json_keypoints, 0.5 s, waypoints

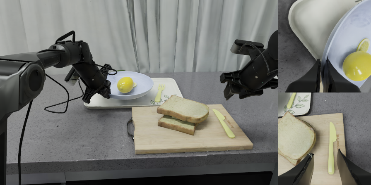R 292 -253 142, 60 11 -79, -2 -99 -15, 34. L 475 103 65, 45 -31 -83, 66 -51 55, 5. Camera -273 59 426, 90 -8 -43, -9 -100 0
{"right": {"points": [220.1, -266.3, 236.5, 292.9, -226.0, 145.8, 292.1, -279.7, 137.5]}, "left": {"points": [420.7, 140.6, 165.2, 483.5, 96.7, 72.0, 466.8, 109.4, 58.2]}}

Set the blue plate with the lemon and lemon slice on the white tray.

{"right": {"points": [220.1, -266.1, 236.5, 292.8, -226.0, 145.8, 292.0, -279.3, 137.6]}, "left": {"points": [413.8, 138.9, 179.9, 475.5, 94.5, 86.5, 462.5, 104.6, 75.2]}}
